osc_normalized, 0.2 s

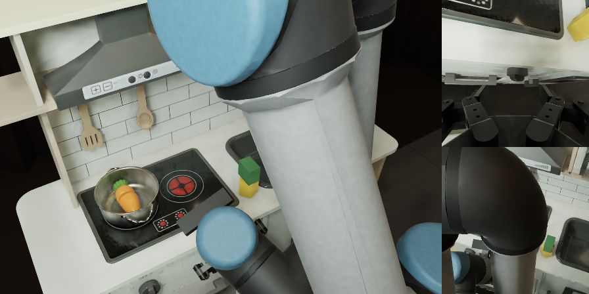R 276 125 -17, 40 -30 -87, 2 -94 33, 68. Camera -111 376 671, 64 -37 -68, -50 -86 0

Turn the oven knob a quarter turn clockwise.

[-0.005, 0.016, 0.166, 0.047, 0.055, -0.018, -1.00]
